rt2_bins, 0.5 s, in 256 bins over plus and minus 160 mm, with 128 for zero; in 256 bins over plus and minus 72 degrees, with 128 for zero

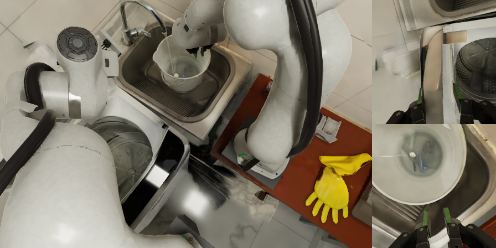R 408 -447 157, 1 2 -100, -60 -80 -2, 27. L 570 -31 385, 46 1 -89, -89 0 -46, 49. Camera 98 56 1052, 17 -23 -96, -80 -60 0

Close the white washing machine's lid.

0 123 126 139 126 128 128 178 57 128 94 128 112 128 112
